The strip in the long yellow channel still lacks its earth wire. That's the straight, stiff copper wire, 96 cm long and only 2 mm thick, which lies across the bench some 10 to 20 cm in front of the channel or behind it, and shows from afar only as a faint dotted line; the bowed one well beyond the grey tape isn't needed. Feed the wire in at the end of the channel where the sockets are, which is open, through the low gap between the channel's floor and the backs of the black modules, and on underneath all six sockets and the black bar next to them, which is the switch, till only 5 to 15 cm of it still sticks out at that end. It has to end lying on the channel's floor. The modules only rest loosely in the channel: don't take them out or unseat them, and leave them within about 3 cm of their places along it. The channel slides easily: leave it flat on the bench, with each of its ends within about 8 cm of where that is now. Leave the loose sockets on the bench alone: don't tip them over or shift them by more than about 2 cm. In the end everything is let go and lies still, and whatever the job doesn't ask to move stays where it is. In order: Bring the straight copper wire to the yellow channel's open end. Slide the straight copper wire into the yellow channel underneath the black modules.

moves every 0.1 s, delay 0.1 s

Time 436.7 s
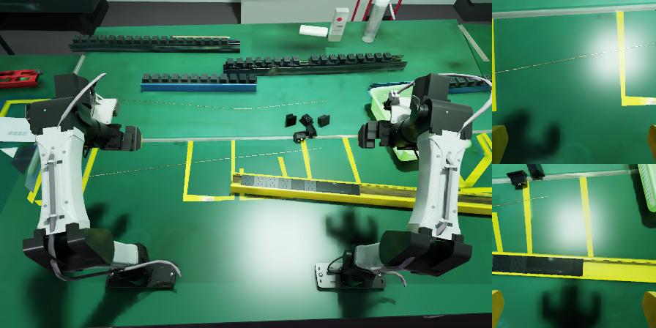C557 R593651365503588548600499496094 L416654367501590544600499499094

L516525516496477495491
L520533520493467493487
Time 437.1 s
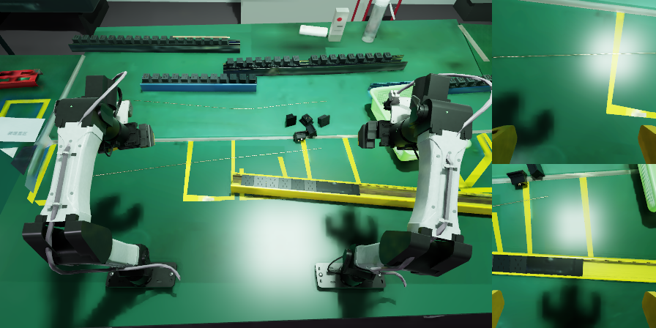C557 R593651365503588548600499496094 L424662372499593538598494517080

L522541524492452492490
L523540524493451492486
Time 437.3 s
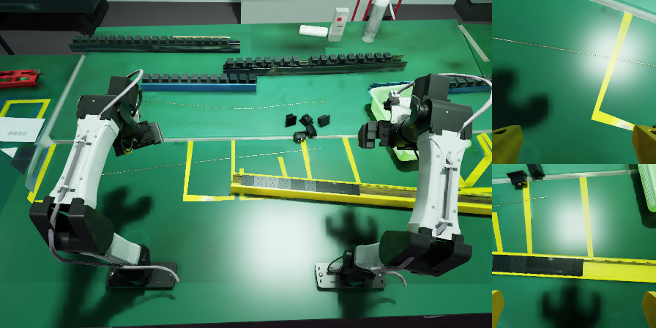C557 R593651365503588548600499496094 L429669376496595531593492537071

L524540525494451493490
L525538526495451493487
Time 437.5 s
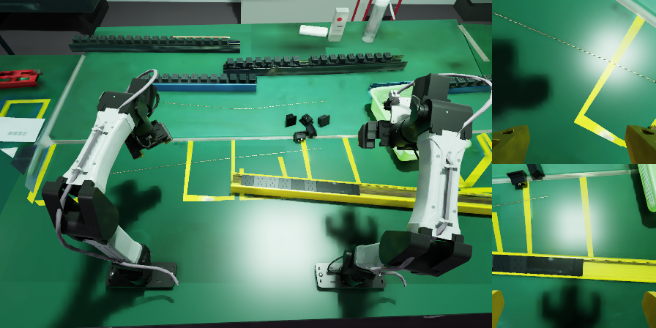C557 R593651365503588548600499496094 L433677379493597523582493557062

L526534529496451493491
L527532531498452492487
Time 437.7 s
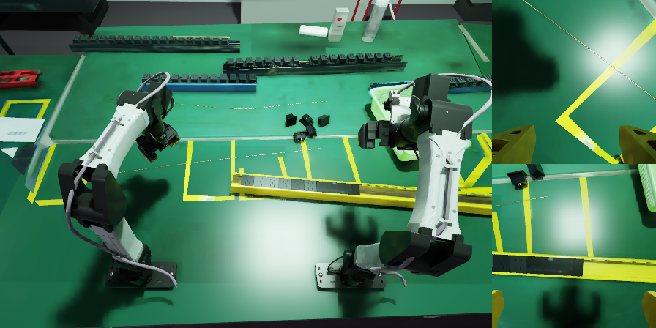C557 R593651365503588548600499495094 L438685382491598515567495574053

L529532531498452492490
L529532528497453491486
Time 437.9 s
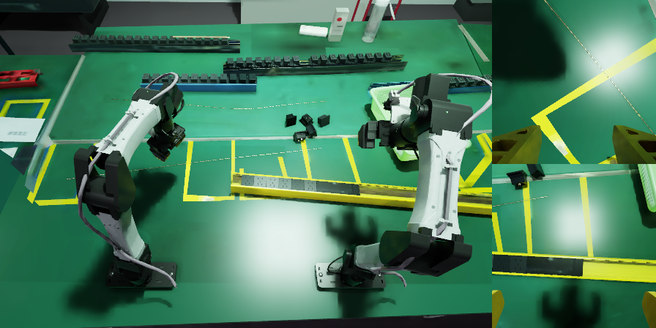C557 R593651365503588548600499495094 L442691387490599509548496588045

L530531525496454490490
L525525519496457490489
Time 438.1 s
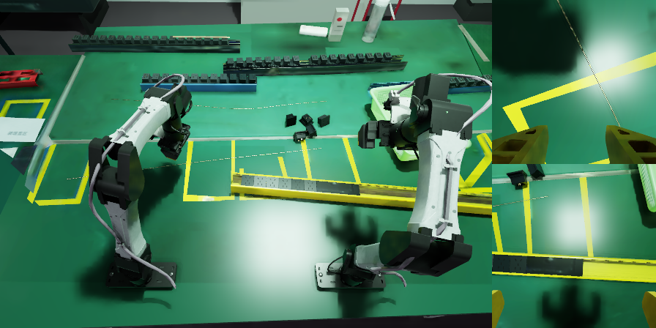C557 R593651365503588548600499495094 L446697391492600505526498596035

L520519514496460491493
L519523513498472493500
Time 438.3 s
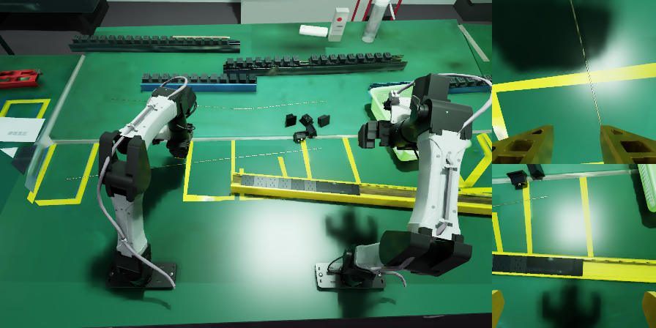C557 R593651365503588548600499495094 L449702394495600500505500600028

L519532514499483495500
L517541511499492497500
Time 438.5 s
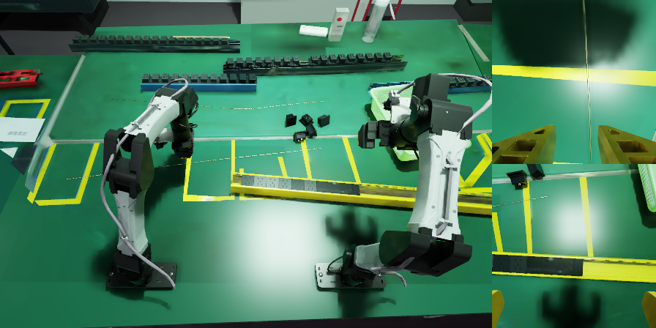C557 R593651365503588548600499495094 L451706396498600499491501600027

L514546505498497498500
L508540499497498499500
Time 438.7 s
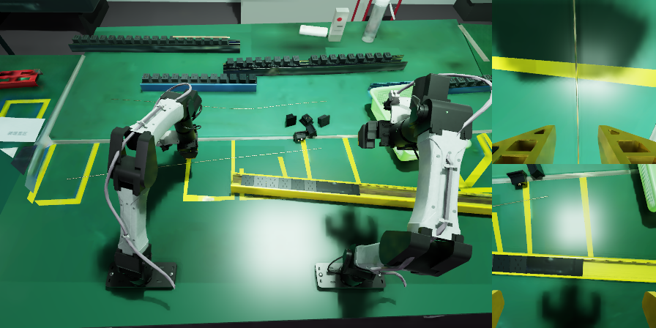C557 R593651365503588548600499495094 L454712399499600501487499599027

L505532496497499500500
L503519497
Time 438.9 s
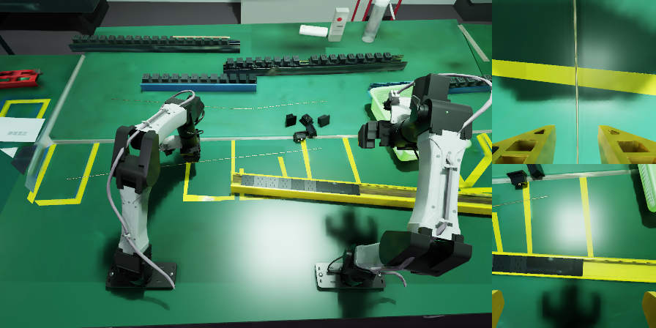C557 R593651365503588548600499495094 L454718399499600500486500599027

L503512497
L503508498
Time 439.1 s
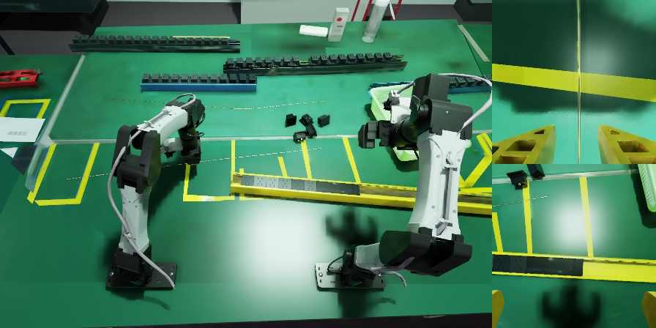C557 R593651365503588548600499495094 L455720398499600499486501599027

L503508498
L503507498
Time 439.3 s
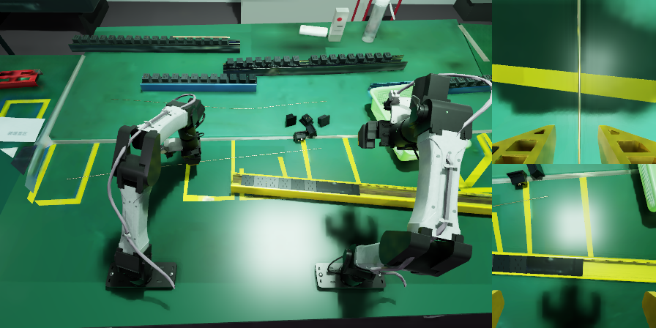C557 R593651365503588548600499495094 L454720398499600499486501599027

L503507498
L502506498
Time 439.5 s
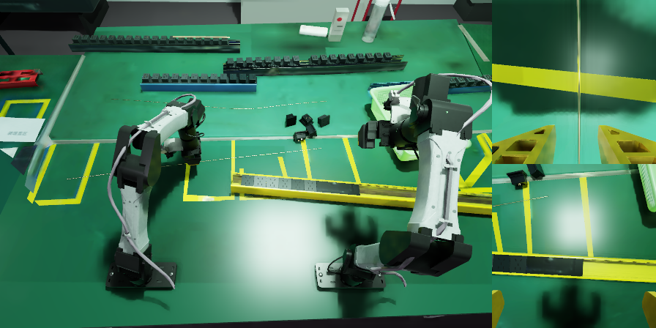C557 R593651365503588548600499495094 L455720398499600499486501599027

L502504499
L501502500
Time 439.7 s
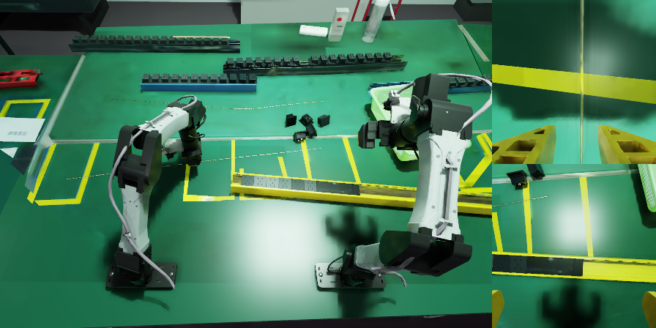C557 R593651365503588548600499495094 L455721398499600498486502599027

hold
hold
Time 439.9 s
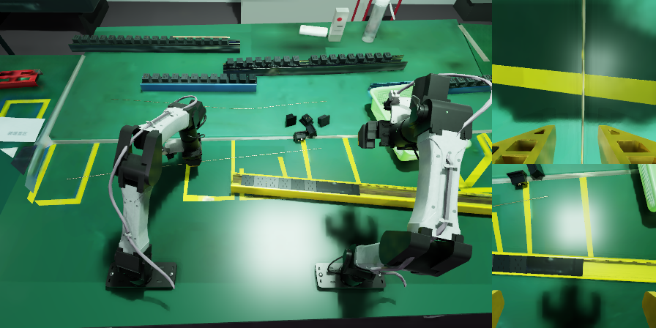C557 R593651365503588548600499495094 L455722398499600498486502599027

hold
L500505502
L500509505500499500500
L499511504
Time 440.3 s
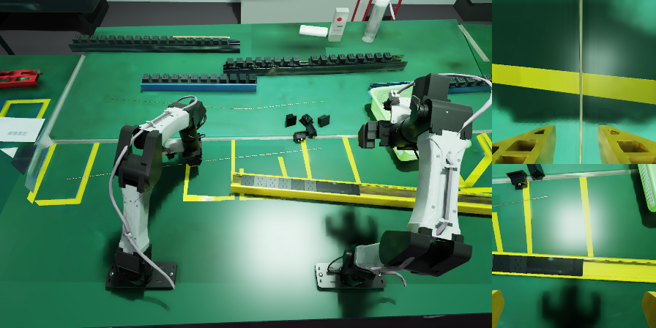C557 R593651365503588548600499495094 L455722398499600498486502599027

L499510504
L499506504
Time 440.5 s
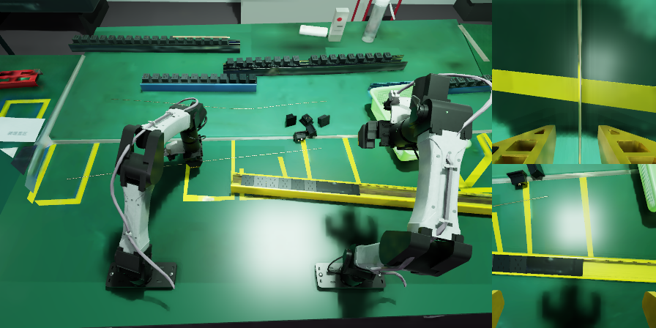C557 R593651365503588548600499495094 L455725399499600497486502599027

L498504503
L498502501
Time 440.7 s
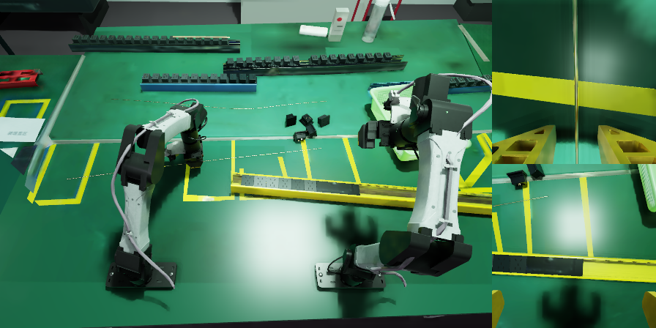C557 R593651365503588548600499495094 L456726399499600498486502599027

L498502501
L498502501
L498502501
L498502501
L498502501
L498502501
L498502501
L498502501500499500487
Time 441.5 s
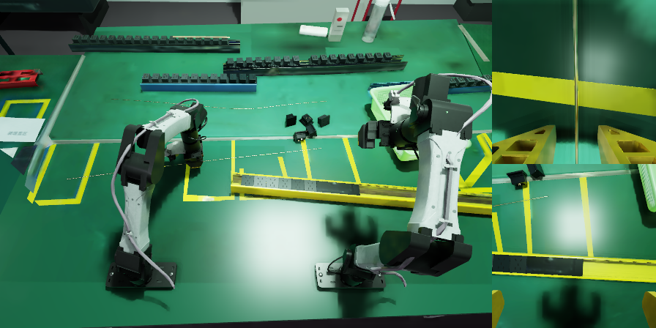C557 R593651365503588548600499495094 L456726399499600498486502599027

L498501501500499500487
L497501500500500500480
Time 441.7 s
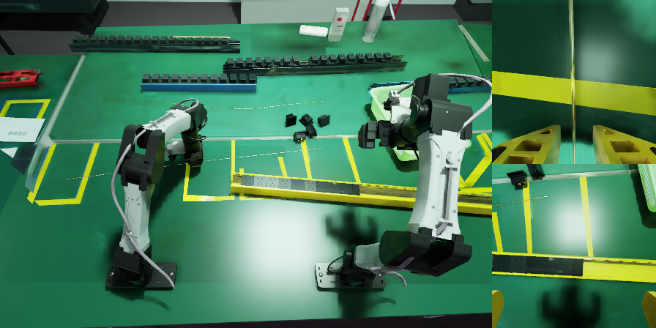C557 R593651365503588548600499495094 L456726400499600499486501599017

L498501499500500500486
L498501498
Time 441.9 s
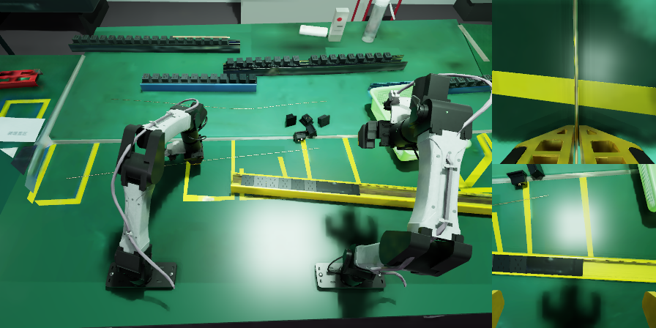C557 R593651365503588548600499495094 L456726400500600499485501599002

L498501498
L499501498
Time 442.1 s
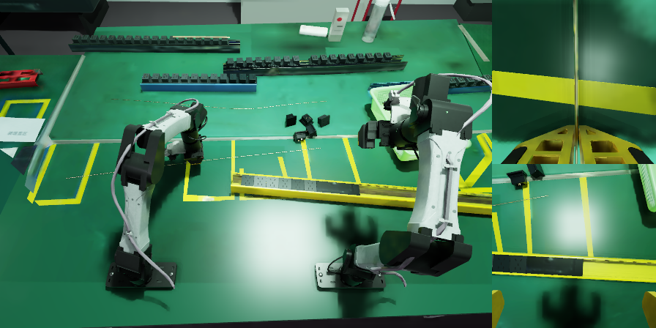C557 R593651365503588548600499495094 L456726400500600499485501599001

L499501498
L499501498
L499501498
L499501498
L498501498
L498501498
L499501498
L499501498
L499501498
L495492497
L491484497
L475480496
L458476496
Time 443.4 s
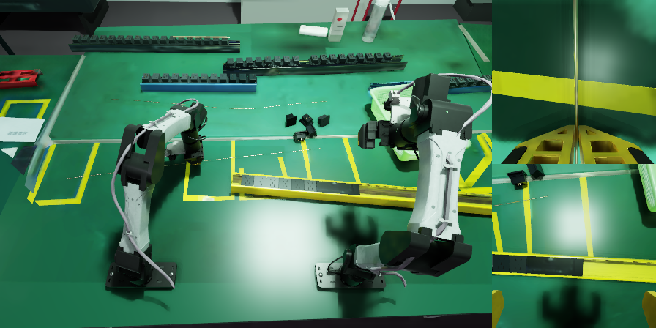C557 R593651365503588548600499495094 L455726399500600497485502599001

L436477497
L426477497504502500500
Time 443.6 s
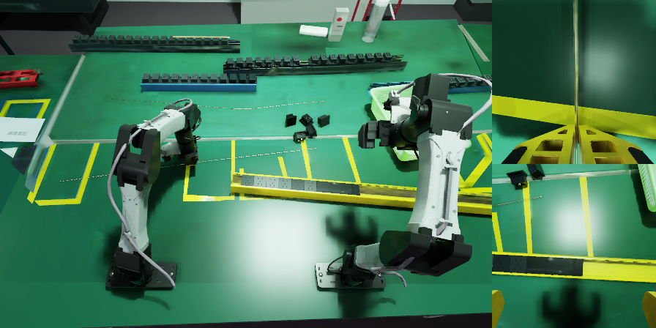C557 R593651365503588548600499495094 L448726397500600495484505599001

L423479497505504500500
L425479499506505500500
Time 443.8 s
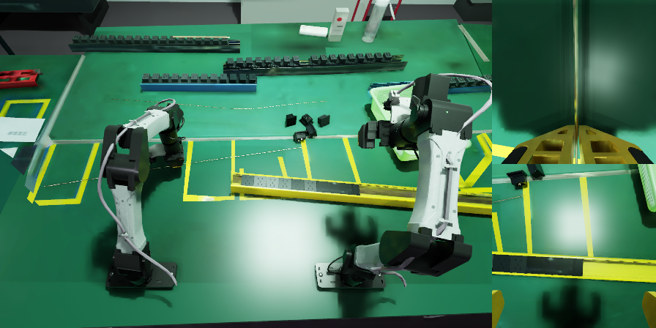C557 R593651365503588548600499495094 L436725395500600493481507598001

L426479500507506501500
L426480500507507501500
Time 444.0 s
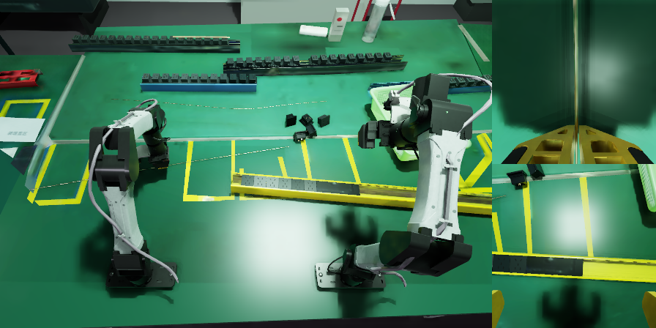C557 R593651365503588548600499495094 L423725394501600493480507598001

L426480502507509501500
L426480504506511501500
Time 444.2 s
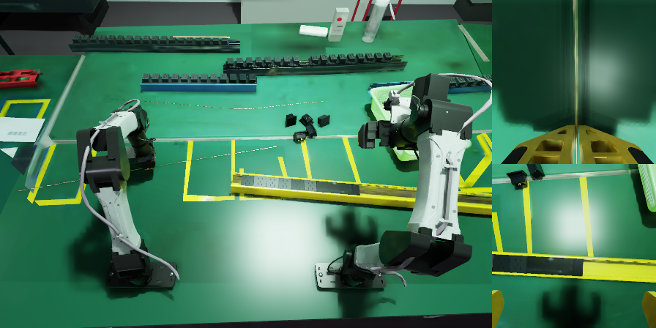C557 R593651365503588548600499495094 L411725393502600493480507598001

L431480510507514501500
L435483513506517501500
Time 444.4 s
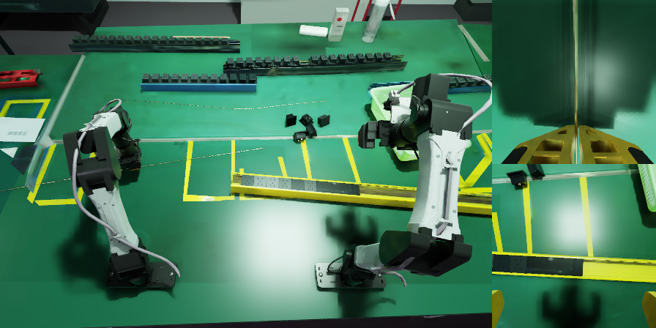C557 R593651365503588548600499495094 L399723393502600496482504598001

L440491510503518501500
L442493509502518501500
